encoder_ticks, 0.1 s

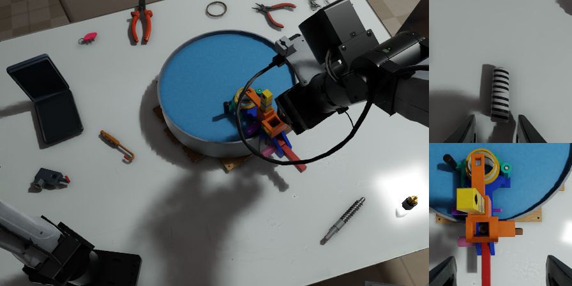R joints 39 88 72 -45 -3 -3, 290 -55 174, 35 33 -88, 69 -73 -1, 68. L joints 64 95 26 23 3 3, 165 615 16, 35 60 -72, 86 -50 0, 31. Camera -88 -1 737, 46 12 -88, 13 -99 -7
2493,3049,2867,1533,2019,2008,68,2773,3126,2345,2308,2082,2080,31

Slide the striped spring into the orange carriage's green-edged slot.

2493,3049,2867,1533,2019,2008,68,2772,3126,2345,2308,2082,2078,28
